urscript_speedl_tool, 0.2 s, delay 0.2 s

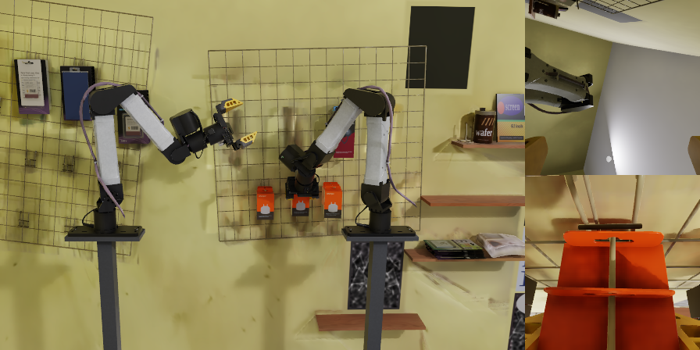R 138 432 1651, -3 65 76, 100 -2 5, 55. L -48 150 1495, 89 -40 21, -44 -87 23, 93. Camera 667, 0 21 98, 100 -1 0

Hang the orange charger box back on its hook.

speedl(in_tool([-0.017, 0.000, 0.005, 0.00, 0.00, 0.00]), a=5) # right
rq_move(133) # right
speedl(in_tool([0.056, 0.062, -0.092, 0.17, 0.34, 0.32]), a=5) # left
rq_move(0) # left
